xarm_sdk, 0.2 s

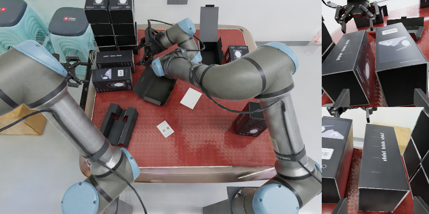R 681 182 92, 0 79 -61, 98 11 14, 88. L 589 409 77, 20 -90 -39, -97 -11 -23, 87. Camera -49 54 928, 47 0 -88, 1 -100 0
right.set_servo_cartesian([681.2, 181.6, 92.3, 166.8, -51.4, 106.8])
right.set_gripper_position(850)
left.set_servo_cartesian([589.2, 408.7, 77.3, -149.4, -63.0, -111.1])
left.set_gripper_position(844)

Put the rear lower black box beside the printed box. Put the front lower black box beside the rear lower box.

right.set_servo_cartesian([682.0, 184.5, 94.5, 177.8, -57.3, 96.9])
left.set_servo_cartesian([563.9, 400.7, 77.1, -176.5, -67.9, -87.4])
left.set_gripper_position(850)
